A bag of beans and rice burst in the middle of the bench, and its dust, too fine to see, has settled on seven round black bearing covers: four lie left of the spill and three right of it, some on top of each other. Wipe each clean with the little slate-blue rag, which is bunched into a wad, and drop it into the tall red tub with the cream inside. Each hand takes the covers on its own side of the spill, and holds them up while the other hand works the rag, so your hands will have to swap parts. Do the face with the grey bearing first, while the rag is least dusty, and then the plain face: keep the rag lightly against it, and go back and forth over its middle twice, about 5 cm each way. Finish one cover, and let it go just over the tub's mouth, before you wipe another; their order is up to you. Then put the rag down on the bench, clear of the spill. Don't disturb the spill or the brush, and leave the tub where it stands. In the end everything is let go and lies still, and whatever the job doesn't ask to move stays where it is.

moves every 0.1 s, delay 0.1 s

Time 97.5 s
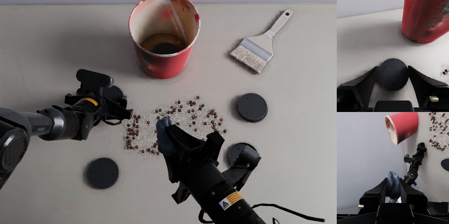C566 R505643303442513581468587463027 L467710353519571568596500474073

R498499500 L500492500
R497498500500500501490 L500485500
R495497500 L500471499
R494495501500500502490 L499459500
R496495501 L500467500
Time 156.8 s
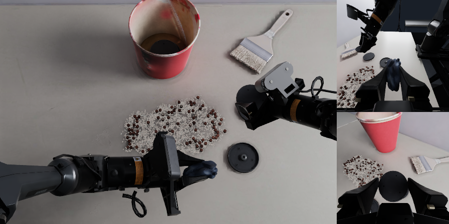C566 R551686342449567554577508563074 L523677296591536521522501402026

R487463489502513514490 L490450498499478488490
R486463490502514516490 L487451503498478487490
R486464489501515518490 L490468504483482485490
R486465489501515519490 L494484501470485482490
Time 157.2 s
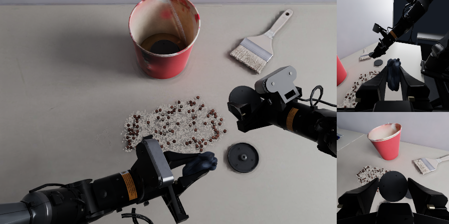C566 R545678337446561559582519555074 L521663296588525540543495410026

R487466489500514520490 L498495498454487476490
R488466488500513520490 L499498496446488472490
R488466488499513521490 L500497497440486469490
R488467488498512521490 L500496498438485467490
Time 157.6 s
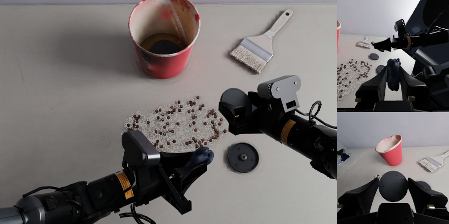C566 R539670331443550565582537543074 L520661296586524544550444434026

R490467488497512522490 L501496498439486467490
R490468488496511523490 L501497498440486467490
R491469489495510523490 L502498498445488470490
R492469489495509523490 L502499498449489473490
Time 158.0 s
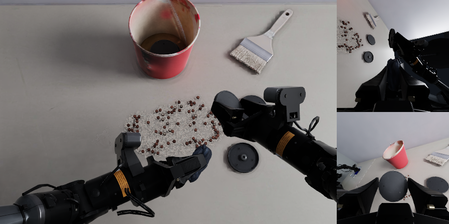C566 R534662326440541569575558531074 L520661296586524544528404497026

R493469489494508522490 L497488503466487477490
R494470489494508522490 L492479508480483481490
R494472490493507522490 L489472511491480485490
R495474491493506521490 L489468511495478487490
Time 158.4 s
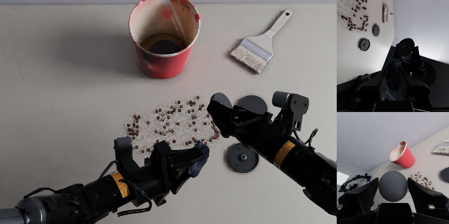C566 R531655321437532571562576520074 L519658298583522551502407537026

R496475493493505520490 L489470510497477488490
R496476493493505519490 L490472509497477489490
R496478493493504518490 L493472509497476489490
R496480494493504517490 L495473508497476489490
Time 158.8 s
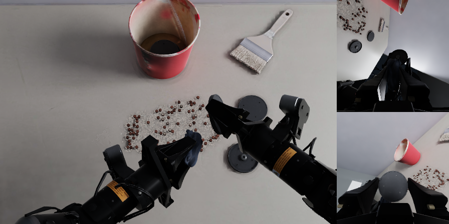C566 R528650317435526571544590508074 L515651301568516572479411540026

R498484497496503512490 L497480505499484493490
R500487500499502507490 L498490503500492497490
R502488502501502504490 L501496500
R502489502501501502490 L503496498
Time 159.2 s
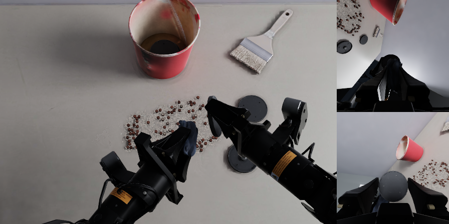C566 R527649316434524571536593502074 L514646303558514581468413538026

R502489502 L504496498
R502489502502501502490 L504496498
R501489503503501501490 L503497498
R501490503503501501490 L502497498
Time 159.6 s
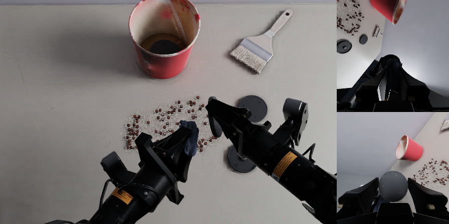C566 R527648315434524571535594501074 L514646303558514580468413538026

R501493502 L502498499
R501496501
R501498501
hold
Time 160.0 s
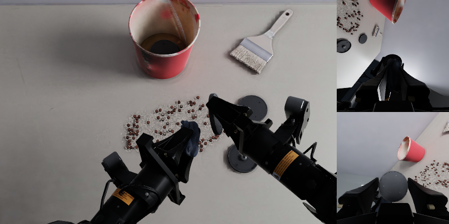C566 R527646316434522572534594503074 L515645303558513580468413537026

hold
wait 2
L504501505
L508502510
L510503511
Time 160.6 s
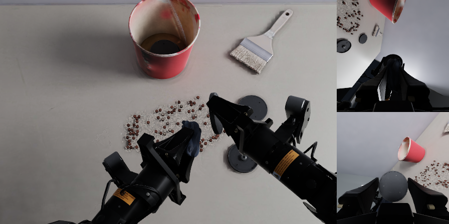C566 R527646316434522572534594503074 L516646304558513581469412536026

L509503511
L509503507
L509502505
L509501505
